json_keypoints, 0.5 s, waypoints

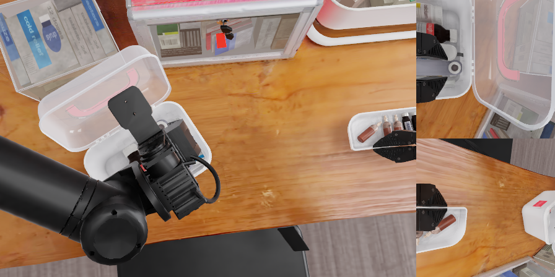R 278 -363 86, 13 65 -75, 98 0 17, 2. L 345 62 129, 35 12 -93, 42 -90 4, 28. Camera 197 -3 840, 18 -2 -98, -12 -99 0
{"right": {"points": [261.5, -441.0, 175.9, 266.6, -362.7, 84.4, 288.5, -362.7, 88.3]}, "left": {"points": [302.9, 47.4, 240.6, 355.2, 40.3, 130.2, 334.7, 83.9, 128.2]}}

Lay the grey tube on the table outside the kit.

{"right": {"points": [261.8, -441.3, 175.2, 266.7, -362.7, 84.0, 286.4, -362.5, 87.5]}, "left": {"points": [326.4, 49.3, 189.3, 374.6, 48.3, 76.8, 353.4, 91.6, 77.7]}}
